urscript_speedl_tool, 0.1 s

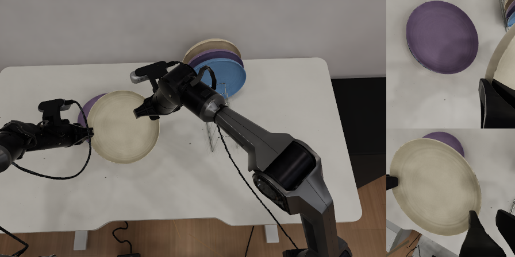R -96 736 380, -29 93 21, 87 16 47, 29. L -292 803 343, 38 83 41, 92 -39 -6, 3. Camera 994, -1 91 41, 100 1 0

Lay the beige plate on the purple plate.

speedl(in_tool([-0.106, 0.059, -0.153, 0.00, 0.00, 0.00]), a=5) # right
rq_move(179) # right
speedl(in_tool([0.101, -0.173, 0.113, 0.27, -0.54, -0.96]), a=5) # left
rq_move(255) # left
